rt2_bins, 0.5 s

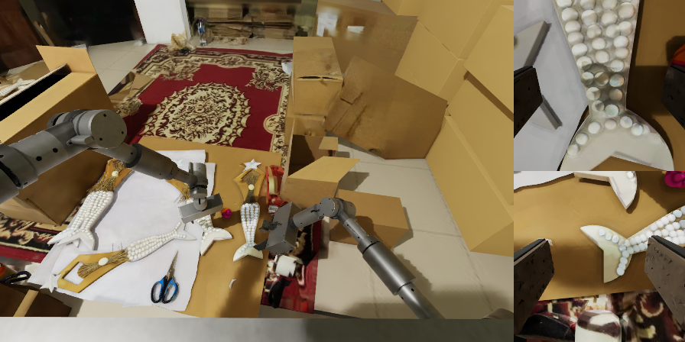R 491 -20 172, 11 59 -80, 96 -26 -6, 61. L 627 213 97, 33 15 -93, 42 -91 0, 78. Base. Camera 83 1 946, 68 -1 -73, 0 -100 1

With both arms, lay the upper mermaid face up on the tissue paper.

0 128 128 128 128 128 128 57 133 124 137 127 125 126 0 128 128 128
